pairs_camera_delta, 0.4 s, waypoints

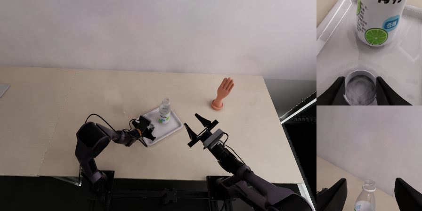R 148 67 737, -64 -74 22, 77 -61 18, 59. L -48 127 1007, 48 -15 87, 76 56 -32, 39. Camera 951, 3 -53 -85

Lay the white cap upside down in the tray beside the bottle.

R: position x=+0 y=+0 z=+0 rotation rx=+0.1 ry=-0.1 rz=+0.1 grip=+1 | L: position x=-6 y=+5 z=+3 rotation rx=-1.2 ry=-0.8 rz=-0.4 grip=+22
